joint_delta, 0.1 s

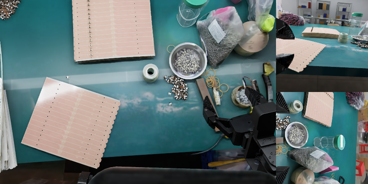R joints 59 -14 -3 -144 -11 25 -1, 261 -221 230, 80 13 -59, 15 -99 -1, 105. L joints 18 43 -88 -89 -16 43 79, 43 193 80, 92 -18 -34, -36 -5 -93, 31. Camera 155 24 979, 16 -1 -99, -7 -100 0

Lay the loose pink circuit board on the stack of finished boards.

L491435488679465454541503
